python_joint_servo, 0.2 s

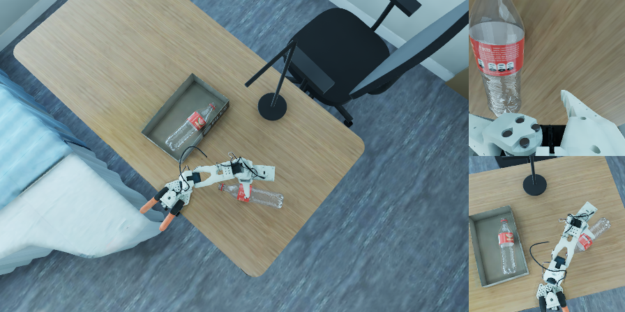R joints 38 16 -26 79 -104, 208 -178 105, 27 -24 -93, 81 58 8, 91. Camera 40 -228 1191, 16 13 -98, 64 -77 1
arm.servo_j([0.670, 0.282, -0.460, 1.383, -1.814])
arm.gripper.move(0.091)

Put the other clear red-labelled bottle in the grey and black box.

arm.servo_j([0.752, 0.352, -0.531, 1.345, -1.792])
arm.gripper.move(0.092)
